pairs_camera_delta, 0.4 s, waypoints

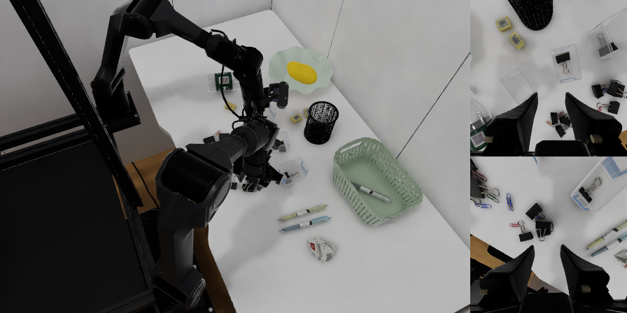R 43 63 922, -4 53 85, 89 40 -20, 47. L 66 -100 1017, 16 52 84, -12 85 -51, 47. Camera 883, -1 -54 -84

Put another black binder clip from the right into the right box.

R: position x=+2 y=-8 z=+8 rotation rx=-0.8 ry=+2.6 rz=+2.4 grip=+1 | L: position x=-114 y=-8 z=+13 rotation rx=+9.4 ry=+9.7 rz=+24.0 grip=+1
